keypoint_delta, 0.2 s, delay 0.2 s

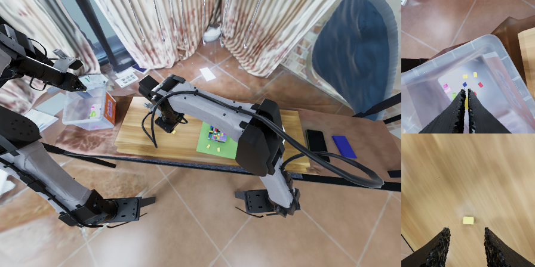R -123 488 249, -20 98 10, 56 3 83, 40. L -511 431 403, 11 93 36, 95 1 -32, 6. Camera 555, 1 92 40, 100 -2 0

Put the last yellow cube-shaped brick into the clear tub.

R499515498508503496515501502 L503491500500498506511498502
